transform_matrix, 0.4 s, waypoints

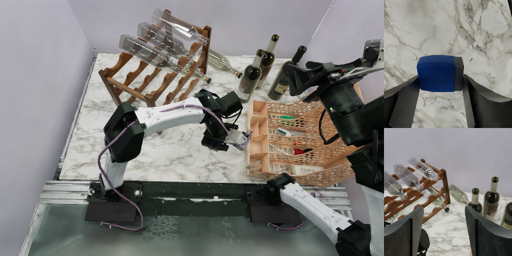R 201 -229 500, 94 30 13, 31 -94 -12, 55. L 183 -82 105, -17 -38 -91, -89 46 -2, 52. Camera -146 20 843, 47 -1 -88, 2 -100 2
right matrix: -0.091 0.315 0.945 0.201 -0.151 -0.942 0.299 -0.229 0.984 -0.116 0.134 0.500; gripper: 0.055
left matrix: -0.424 -0.889 -0.171 0.183 -0.804 0.457 -0.379 -0.082 0.416 -0.023 -0.909 0.105; gripper: 0.052

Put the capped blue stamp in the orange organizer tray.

right matrix: -0.091 0.314 0.945 0.201 -0.151 -0.942 0.299 -0.229 0.984 -0.116 0.133 0.499
left matrix: -0.126 -0.989 -0.076 0.197 -0.792 0.147 -0.592 -0.234 0.597 -0.015 -0.802 0.120; gripper: 0.041
